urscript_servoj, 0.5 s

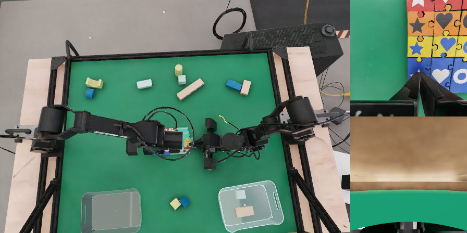R joints 11 116 21 68 15 8, -25 -73 10, 10 90 -43, -99 12 0, 0. L joints -5 122 86 -53 0 -95, -38 68 15, -1 -1 -100, 0 -100 1, 0. Camera -204 -12 971, 29 0 -96, -5 -100 -1
servoj([0.1950, 2.0296, 0.3700, 1.1942, 0.2659, 0.1376]) # right
rq_move(255) # right
servoj([-0.0800, 2.1319, 1.4938, -0.9326, 0.0030, -1.6642]) # left
rq_move(255) # left

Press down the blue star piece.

servoj([0.1958, 2.0331, 0.3682, 1.1751, 0.2655, 0.1372]) # right
servoj([-0.0800, 2.0959, 1.5551, -1.0329, 0.0030, -1.6646]) # left
rq_move(127) # left
